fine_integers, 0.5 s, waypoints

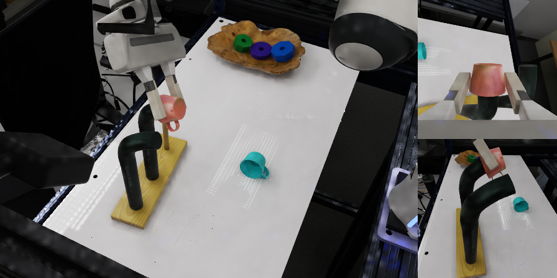R 557 202 282, -55 43 -72, 11 89 44, 55. Camera 229 709 870, 28 -60 -75, -90 -43 0
55681,20155,28179,304,-24737,-6210,5534

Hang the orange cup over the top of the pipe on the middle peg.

55844,20253,28307,315,-24678,-6289,7980
